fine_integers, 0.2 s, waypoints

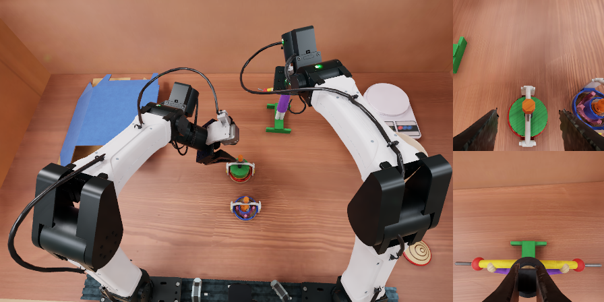R 532 -130 216, 67 -3 -74, -7 -100 -1, 14. L 343 27 157, -1 -77 -64, -100 1 1, 49. Camera 49 6 752, 44 5 -90, 3 -100 -4
53196,-13031,21625,29209,-1056,11215,1396,34338,2734,15707,16945,-17056,7842,4897

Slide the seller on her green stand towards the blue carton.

53116,-13391,21647,29112,-1251,11094,3400,34524,2923,15736,17077,-17108,7904,4962
